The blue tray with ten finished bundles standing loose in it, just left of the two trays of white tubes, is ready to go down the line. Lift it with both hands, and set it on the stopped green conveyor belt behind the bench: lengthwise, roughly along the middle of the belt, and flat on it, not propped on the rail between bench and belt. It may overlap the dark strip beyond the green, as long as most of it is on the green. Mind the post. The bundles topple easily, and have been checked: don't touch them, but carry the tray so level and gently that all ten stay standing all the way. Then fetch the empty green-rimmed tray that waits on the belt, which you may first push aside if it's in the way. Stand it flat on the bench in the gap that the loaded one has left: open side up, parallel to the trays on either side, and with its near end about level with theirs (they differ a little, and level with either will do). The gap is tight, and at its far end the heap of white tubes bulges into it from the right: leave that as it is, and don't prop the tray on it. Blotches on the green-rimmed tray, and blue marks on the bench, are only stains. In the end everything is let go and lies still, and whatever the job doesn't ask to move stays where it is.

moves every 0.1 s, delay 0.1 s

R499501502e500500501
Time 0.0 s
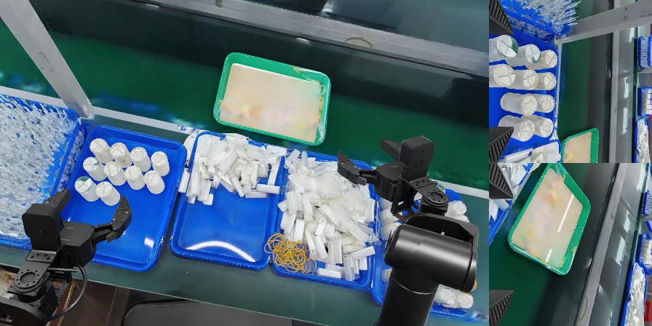C569 R585692338474560576595501532108e587683217 L444694305509558581599500490108e428679176

R498505507499501501500e502499505
R495511515498501502500e504498511
R494516521497501503500e506497516
R492519524497502503500e507496519
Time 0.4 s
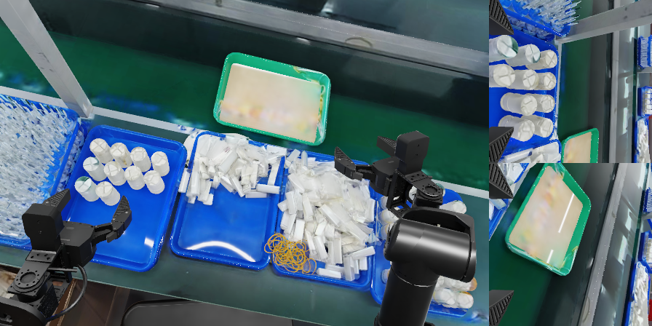C569 R584696342474561575595503530108e588682220 L444694305509558581599500490108e428679176

R493521526496503503500e508495522
R493523526494504503500e509493526
R495524525493505503500e509491528
R496524522492505502500e509490527
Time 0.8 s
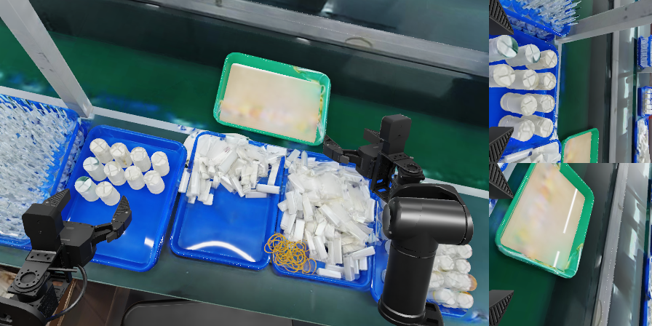C569 R581705352476565572597510524108e592680228 L444694305509558581599500490108e428679176

R499523518492506502500e510489526
R502520515492506501500e509489524
R505519511492506500500e508489522
R505515508493505500500e508489519
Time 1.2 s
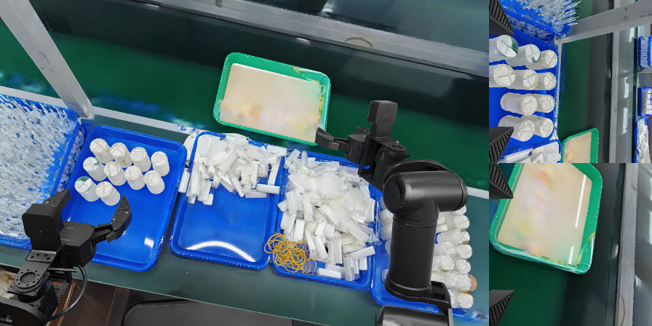C569 R581715359480573565598514514108e595676238 L444694305509558581599500490108e428679176

R506512505494505500500e507490515
R506507504495504500500e505492512
R503504502497502500500e502495508
R501501501e501498504
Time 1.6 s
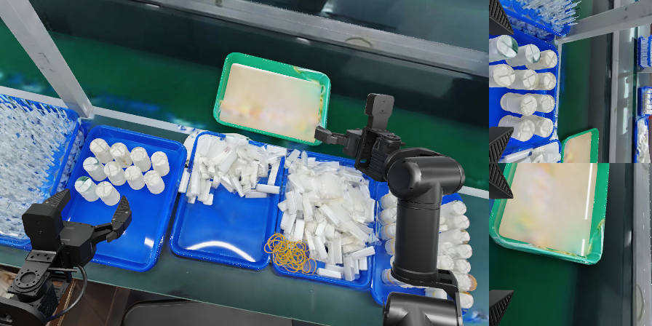C569 R583719360484578560599515506108e597672243 L444694305509558581599500490108e428679176

hold
hold
hold
hold
R499505503497502501460
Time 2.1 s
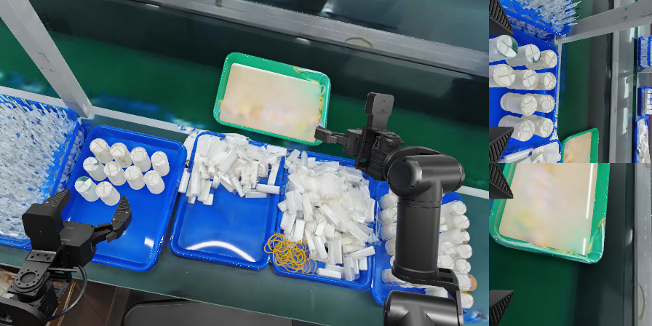C569 R583720360485579560599515506108e597672245 L444694305509558581599500490108e428679176

R499510505495504502460
R495515509493506503460
R495519510491507503460
R494518511491507504460e489488528
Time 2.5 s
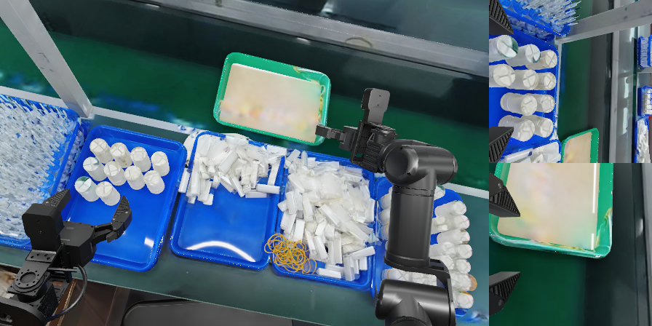C569 R583725362487583554598517498067e593671250 L444694305509558581599500490108e428679176

R496515510492506503470e494486525
R498512507494504502483
R496509506495504502493
R497509505496504502500
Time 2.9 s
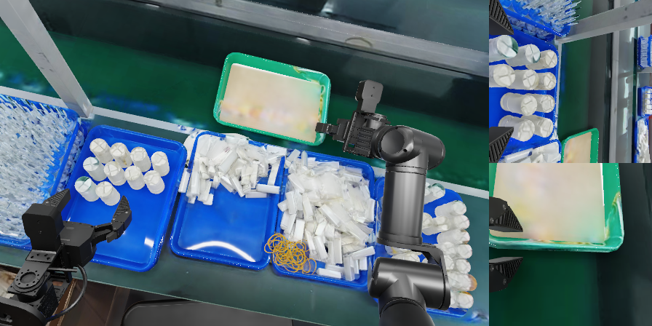C569 R582731365487588546597520489034e590667259 L444694305509558581599500490108e428679176

R497507505497503502500
R500505504497502501500e503491509
R499505504e505492506
R501506503
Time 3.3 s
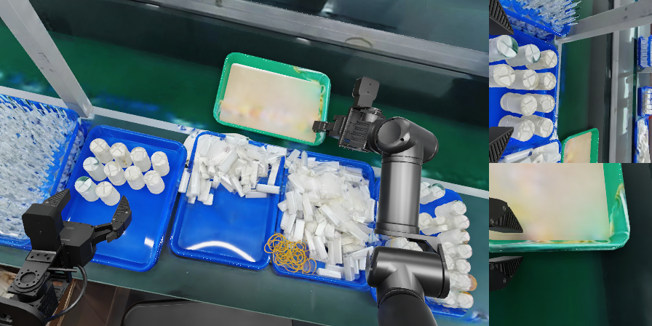C569 R581735367487590542596521483032e588663263 L444694305509558581599500490108e428679176

R499506502
R499503502
R499502501
hold
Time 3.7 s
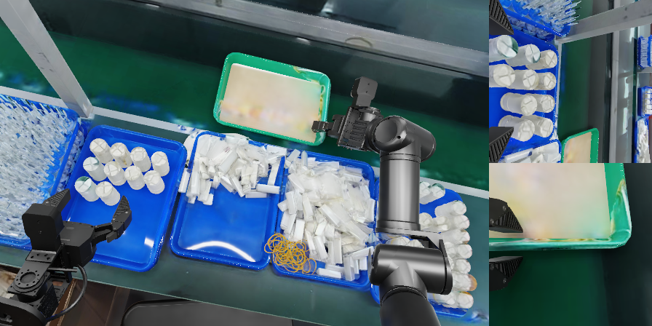C569 R581736368488590541596521483032e588662264 L444694305509558581599500490108e428679176

hold
R500501500500500500469
R500501500500500500469
R499500500500500500479
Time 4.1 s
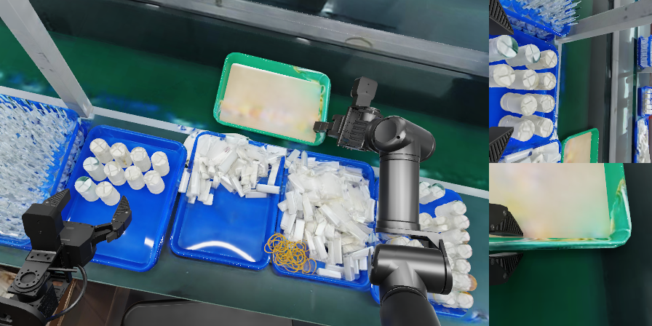C569 R581737368487590541596521483015e588662264 L444694305509558581599500490108e428679176

R502501500500500499493
R502501500500500499493
R502501499500500499493
hold
R502501499
R502501499
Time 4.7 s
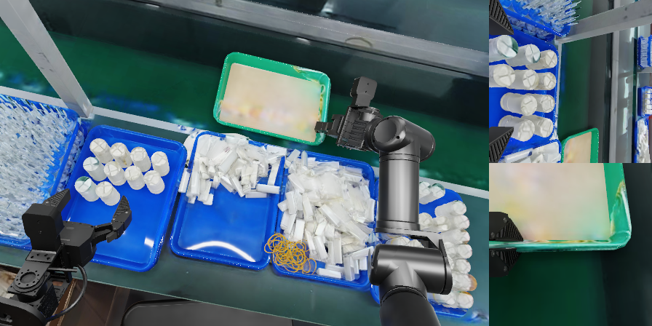C569 R580736369487590542596521483008e588662264 L444694305509558581599500490108e428679176

R502501499
R501501499
R501501499
R501501499
R502501499
R502501499
R501501500
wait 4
R505500499
R509500498
R520499496500502500493
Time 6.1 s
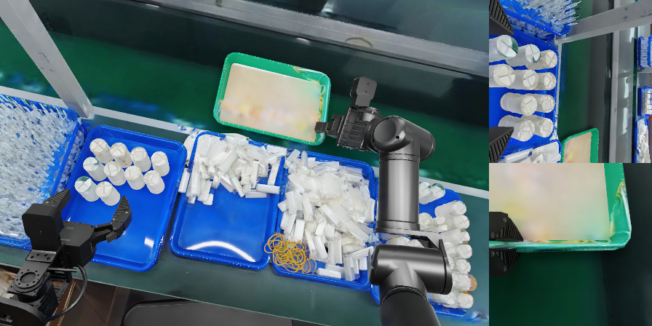C569 R581736368487590542596521483008e589662264 L444694305509558581599500490108e428679176

R528498494
R535499492500502500493
R538500492500503500493
R532501493
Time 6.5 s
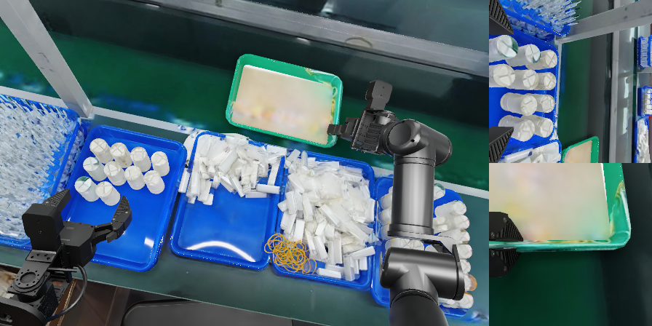C569 R591736367488590542596522482008e594661263 L444694305509558581599500490108e428679176

R532500493
R536500492499502499493
R536501492499503499494
R535501492e519490495
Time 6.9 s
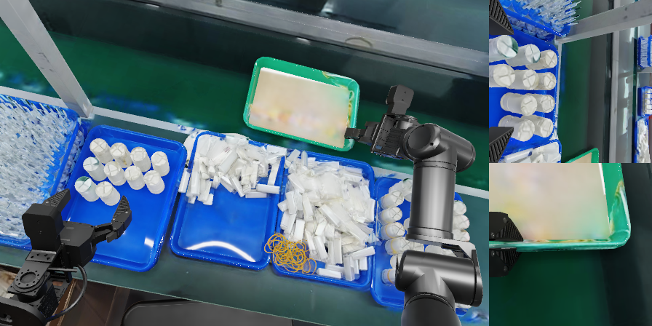C569 R603736364488590542595522479008e600659261 L444694305509558581599500490108e428679176

R537500492500502499493
R536500492
R534500492499502499493
R536500492499503499493
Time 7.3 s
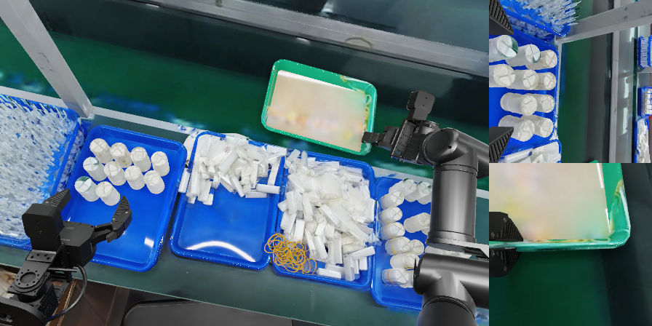C569 R616736362489590543595522477008e607655260 L444694305509558581599500490108e428679176

R535500492500503499493
R532500493
R529500494500502499493
R527499494
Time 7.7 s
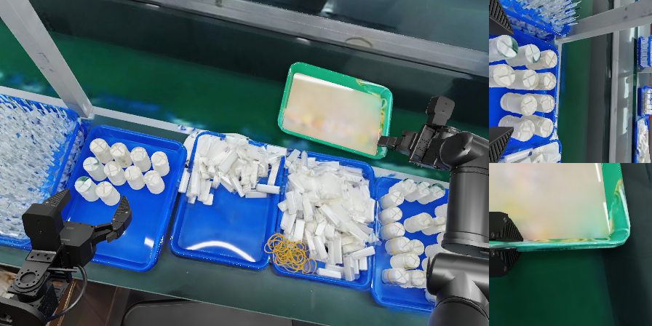C569 R628736359491590543594522475008e610651259 L444694305509558581599500490108e428679176

R519500496
R516500497
R514500497499501500493
R514500497
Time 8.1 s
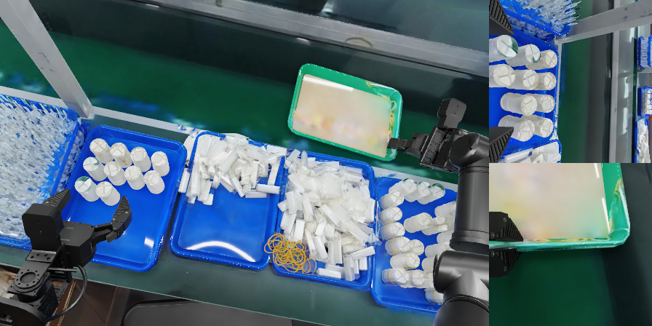C569 R635736358491590543594522474008e612649260 L444694305509558581599500490108e428679176

R512500497
R510500497
R508500497
R509500497500501499493
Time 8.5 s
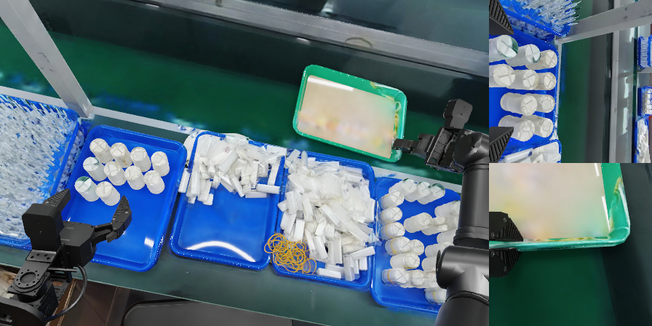C569 R638736358491590543594522473008e612646262 L444694305509558581599500490108e428679176

R510501497
R510501497
R507500498
R507500498
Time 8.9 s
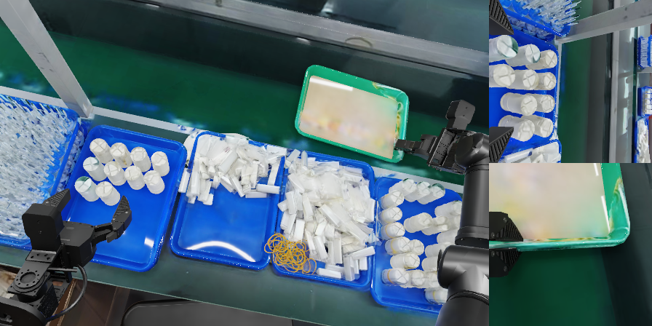C569 R640736358491590543594522473008e612646262 L444694305509558581599500490108e428679176

R506500498
R505500498
R505500498
R505500498
R505500498
R505500498
R505500498
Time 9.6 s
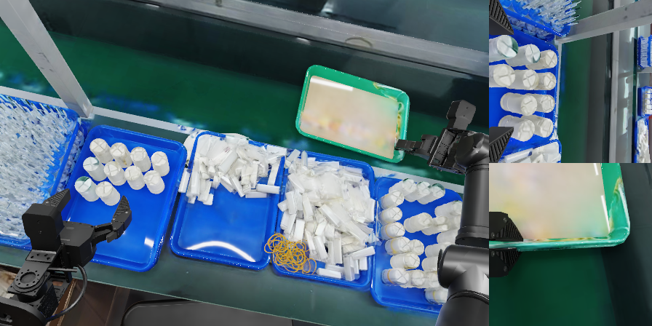C569 R640736358491590543594522473008e612646262 L444694305509558581599500490108e428679176

R503501498
R501501499
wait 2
R501501499500501500524
R501501499500501500524
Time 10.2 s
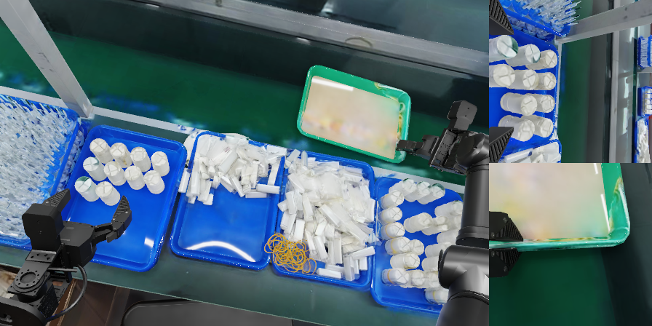C569 R641736357493590543594521472010e612646262 L444694305509558581599500490108e428679176

R498500500500500501519
R494499503501499502508
R492498504
R492498504
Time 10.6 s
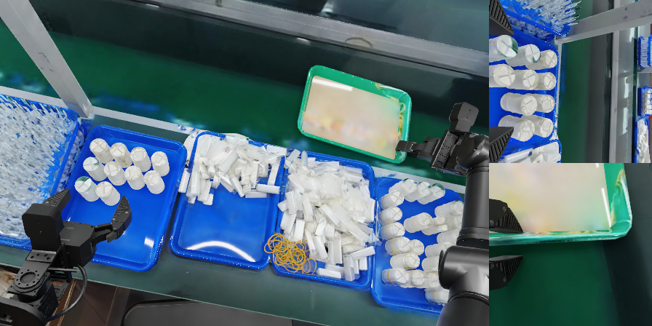C569 R644737356495591542594519471030e613646262 L444694305509558581599500490108e428679176

R492498504
R492497504
R492493502 L501499505499502501500
R493489500 L502499509499504501500
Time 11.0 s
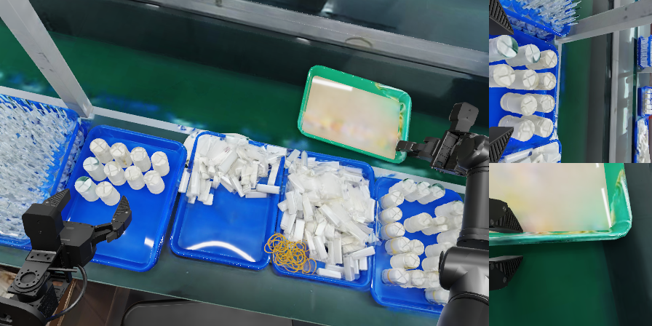C569 R644737356495591542594519472031e613646261 L444694305509559580599500489108e426679178

R492478496 L503496520499509502500e471503533
R490469493 L504497526498513502500e460499545
R483467497502497501500 L498494529499512503500
R474470500503494501500 L501495526499511502500
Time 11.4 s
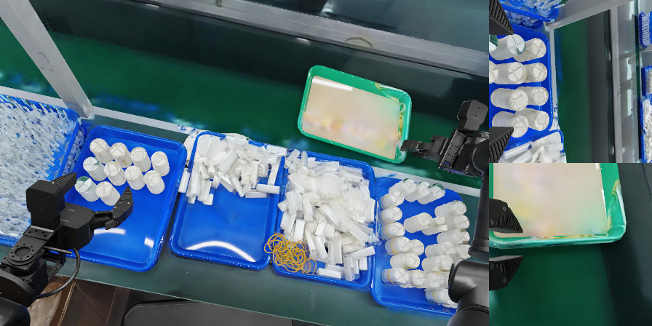C569 R643728353495591542594518472031e617647255 L446693312520561577597501474108e416679191

R469472501503493501500 L503495523499511502500
R467478503503491500500 L504496520499511502500e466481531
R461483507503488499500 L504496518498511503500e466477530
R458487507503487499500e504498495 L502498517497511503500
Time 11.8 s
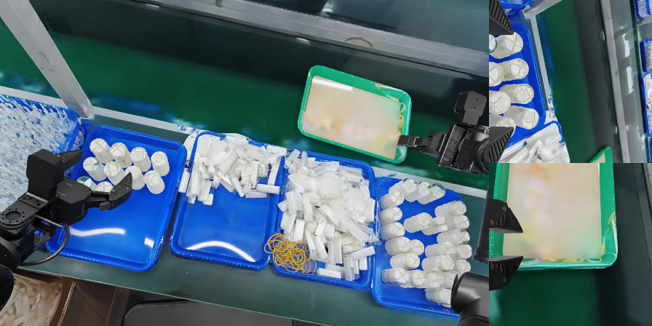C569 R633718352493590544597516482031e619649250 L448691321531563571591503458108e403674204

R470492505502491500500e506495496 L502498511499507502500
R474494503501492499500 L502498508498506503486
R463492506502489499500 L505498507496508504486
R454491508502487499500 L503495511497509505488
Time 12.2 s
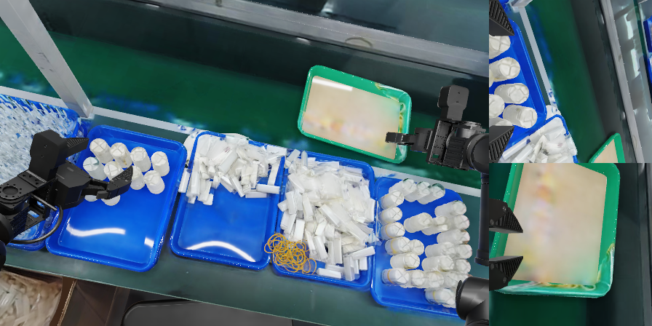C569 R622715354491589545599513495031e620649249 L450690325536567564585504447103e395667214

R468494505501492501500 L503497507498506503494e484478517
R468494506501492501500e502493504 L502498504498505504485e486479518
R461493506501490500500e502491506 L503499501496506507486
R457492506501488499500 L504497502495507508489
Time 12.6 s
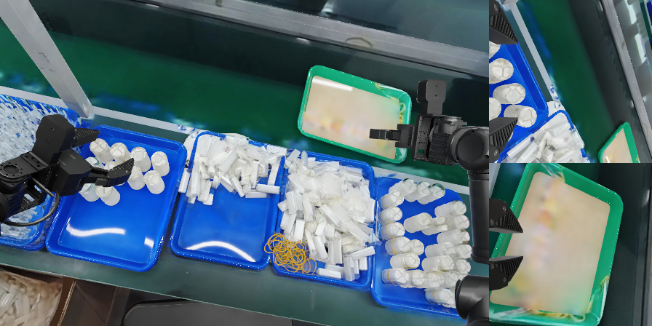C569 R610713356488589544599510507031e620648251 L451689327538572558579507439088e389659223

R469494505501492500500 L504496502497505505495e492480520
R468494504500492501489 L502496501497504505485e493480518
R461494504500490500489 L501498498495504507486
R453492507501489501492 L503496498495505508489
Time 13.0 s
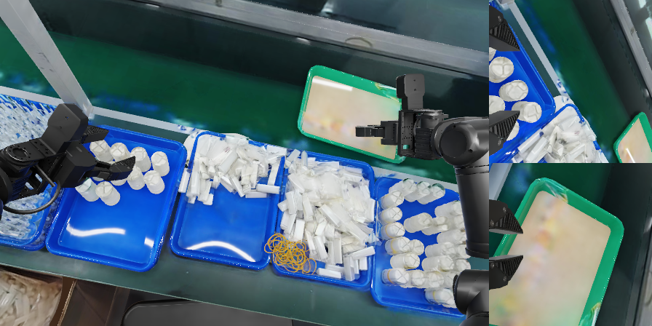C569 R601712357486589543598507516029e619647253 L453689327536578551574509433077e387652231

R467495504500493502500e499492509 L504497500497504505500
R468495503500493501500e499490510 L503497500498503504485e498484514
R466494503500491500500 L503499496496503506486e499482517
R454492504500489501500 L501497498496503508489
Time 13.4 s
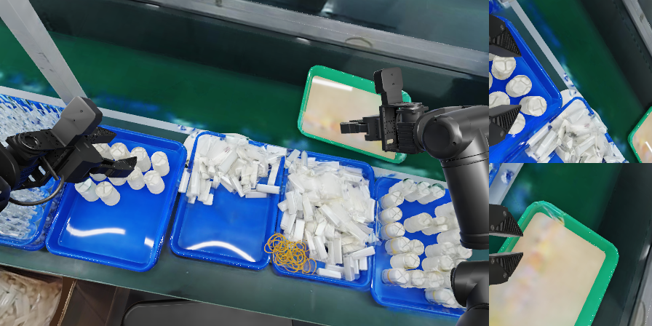C569 R588710359483589542596505528021e617645257 L454688325531585543568511428059e388647240

R467494502500493502500 L502497499498502504495
R466494502499492503500 L503497498498502505484
R461494502499490502500e493490514 L503499494496503507485
R453493503499489503500e492489516 L500497496496503509489
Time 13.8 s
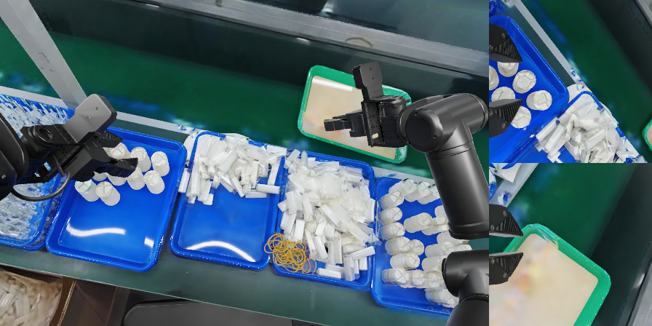C569 R578709360480590540593505537021e614645261 L456688323527589538565512425048e388641246

R470495501499492502500 L498498498497501506500e500472513
R469494501500492503500 L498498498497501507485
R461493500499489504500 L500499494496502509486
R453493500499487504500 L504497493496503509490
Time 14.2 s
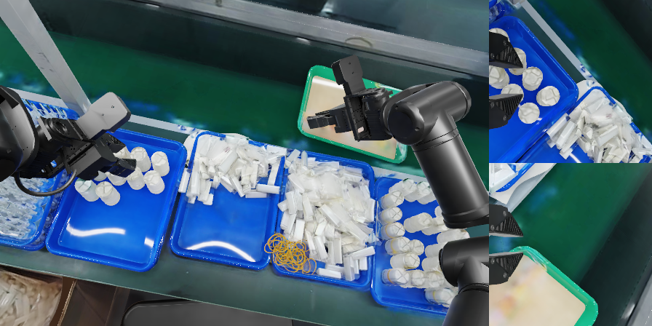C569 R564708360473589536587507549021e611641266 L457687321518593531561514422031e389628254

R469494501500492503500 L501498497497501506500
R469494499499491503500 L501499496497501507500
R462494498498489504500e491488513 L502499491496502509500e514470517
R453492498499487505500e489488515 L503498490495503511500
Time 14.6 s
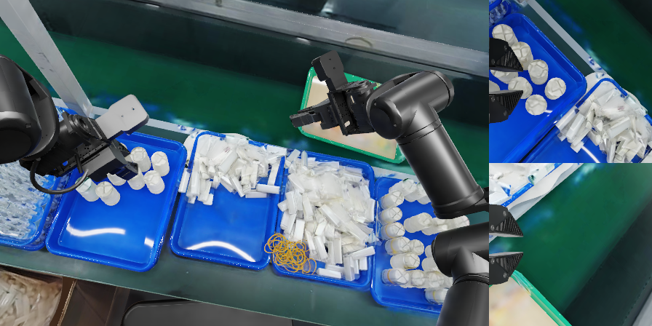C569 R552707361466589531580510560021e607639270 L458687317509597525557516419024e393619261

R471494498499491504500 L499498496497501508500
R470495497499492504500 L501500494497501507500
R463495497499490505500 L503500488496501509500e519469512
R454493495498487507500 L505500486495502511500e525461514
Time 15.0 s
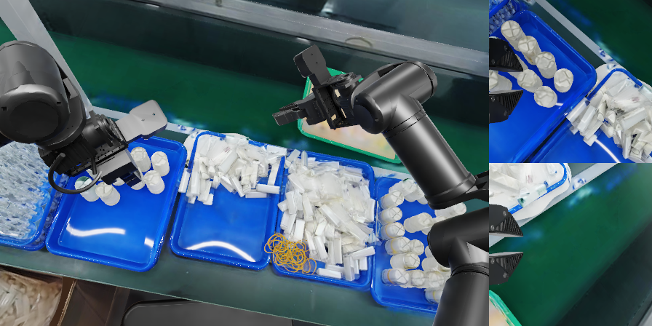C569 R540705360459588525571513569021e604636274 L460686313498598518553517417024e399609267

R470494496498492504500 L498499494498501509500
R471494496499493504500 L500501491498500508500
R463494495499491506500 L504503483497500510500
R456495493499489507500 L505503481497501512500e535464509
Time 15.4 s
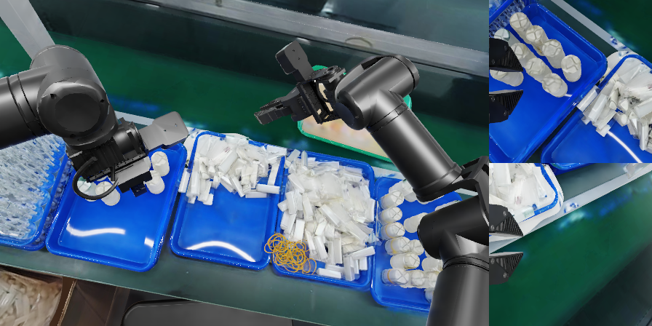C569 R529704360451585519561518577021e599635278 L462687307486598513549518415024e408598271

R470495494499493505500 L501501490498500508500e524471504
R471495493499494505500 L501502486500499507500
R463494492499493507500 L506507477500497508500
R455495490499491508500 L507509471499498510500
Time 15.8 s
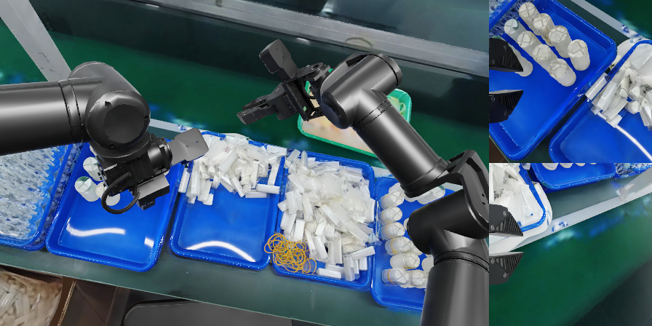C569 R517703358444582514552521582021e595635280 L465688300474596510548522415024e419587274

R470496493499494506500 L503505483500499507500
R471497492499495506500 L503507483502499505500
R464497490499493508500 L508511475503496505500
R456497486499491509500 L509513468502496506500
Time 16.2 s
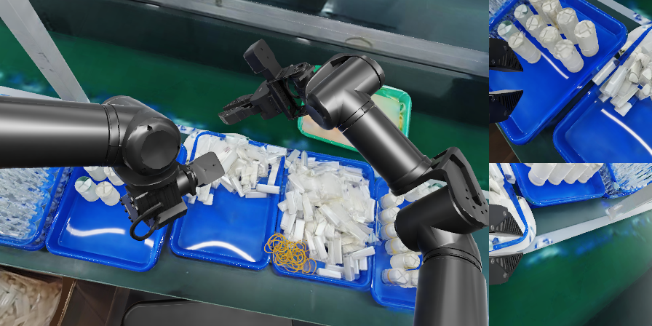C569 R505702357437577510544525586021e590637281 L468691291465593510550527418024e428582275

R472498490498494506500 L504508481502498504500
R472499489499494506500 L504509481503498502500
R465500488500493508500 L508513475504496502500
R459501483499492509500 L508515469503496504500e511514509
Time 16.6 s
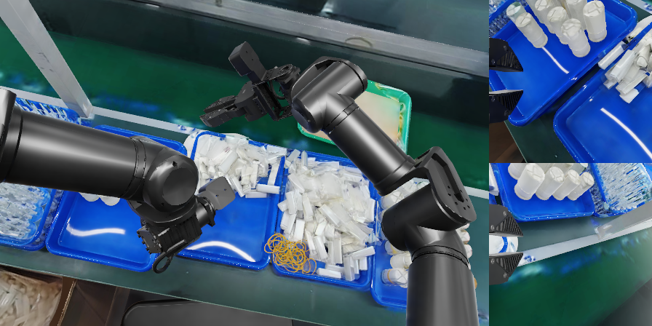C569 R496702355431572506536527589021e586639282 L471695284461591512552533421024e434580276

R473501487498495506500 L504510480502498503500e503517508
R478502489499495505500 L506509481501498501500
R477502490500495505500 L507508483502497501500
R477504487499495504500 L505509482501499502500
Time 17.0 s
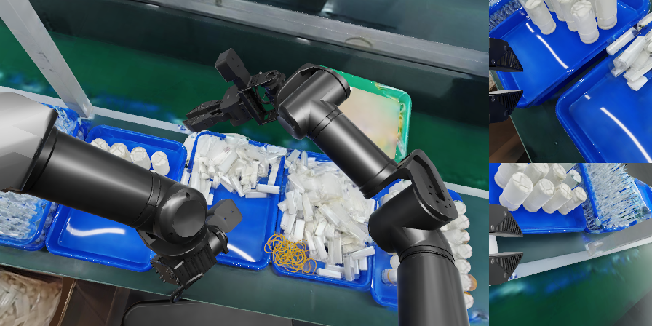C569 R485703351425566501527529592021e581642282 L474699275457589514555538426024e438585279

R480502489499496504500 L504507486501499502500e505514506
R484500491499497504500 L503506489e501514505
R486500491499497503500 L503505490500499500500
R488500492499497502500 L502503493
